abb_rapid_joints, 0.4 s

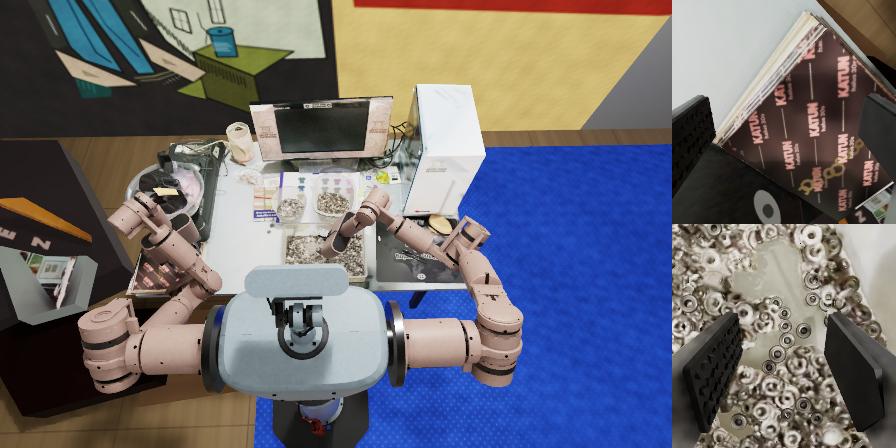R joints -41 82 32 -83 49 80 -9, 437 -36 36, 17 38 -91, 91 -40 0, 45. L joints 41 100 58 105 50 -139 14, 361 412 119, -4 0 -100, -67 74 2, 82. Camera -170 -46 1278, 49 -2 -87, -3 -100 1
T_ROB_R: MoveAbsJ [-40.9,82.1,32.2,-82.7,49.1,79.8,-8.8], vmax, fine, tool0;
T_ROB_R: g_MoveTo 45.3;
T_ROB_L: MoveAbsJ [40.6,99.6,57.9,105.5,49.6,-138.5,14.5], vmax, fine, tool0;
T_ROB_L: g_MoveTo 81.6;

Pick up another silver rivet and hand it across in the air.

T_ROB_R: MoveAbsJ [-40.9,82.5,32.1,-81.9,49.0,79.3,-9.2], vmax, fine, tool0;
T_ROB_R: g_MoveTo 13.9;
